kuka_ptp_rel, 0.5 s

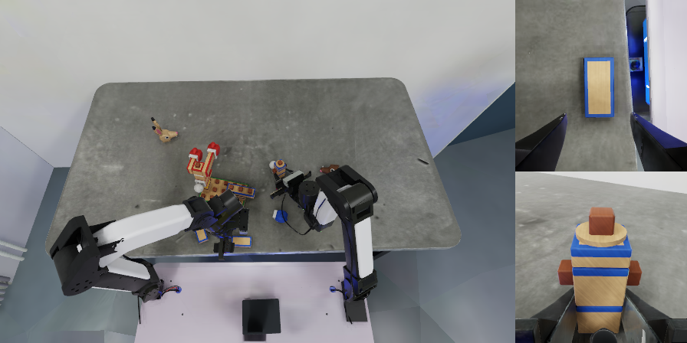R joints 27 124 31 80 -5 -2, 396 -89 22, 82 51 -26, 52 -85 0, 31. L joints -55 82 49 -44 7 38, 146 65 61, -1 -26 -96, -100 5 -1, 53. Camera -90 -9 918, 48 0 -88, 0 -100 0

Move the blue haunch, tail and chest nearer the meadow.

R: PTP_REL {A1 -0.04, A2 0.14, A3 0.04, A4 0.13, A5 0.02, A6 0.01}
R: GRIP(53.1)
L: PTP_REL {A1 -3.54, A2 6.03, A3 6.74, A4 -6.48, A5 -4.66, A6 -3.47}
L: GRIP(53.3)
